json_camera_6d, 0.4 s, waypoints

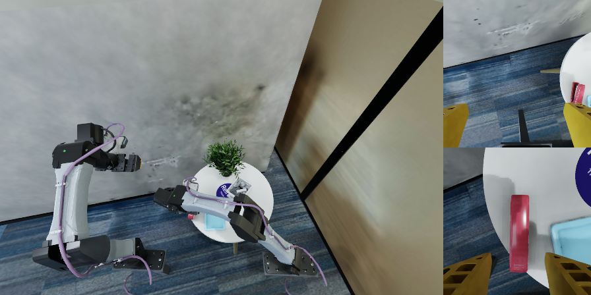R -141 264 832, 7 28 96, 99 13 -10, 50. L -382 66 709, 4 21 98, 100 -1 -4, 93. Camera 884, -2 -64 -77
{"right": {"position": [-0.141, 0.264, 0.832], "rotation": [0.150, -0.952, 0.266, 0.986, 0.126, -0.105], "gripper": 0.050}, "left": {"position": [-0.382, 0.066, 0.709], "rotation": [0.004, -0.978, 0.206, 0.999, -0.005, -0.043], "gripper": 0.093}}

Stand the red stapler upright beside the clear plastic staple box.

{"right": {"position": [-0.140, 0.287, 0.860], "rotation": [0.165, -0.958, 0.234, 0.981, 0.135, -0.139], "gripper": 0.051}, "left": {"position": [-0.381, 0.066, 0.709], "rotation": [0.004, -0.978, 0.206, 0.999, -0.005, -0.043], "gripper": 0.093}}
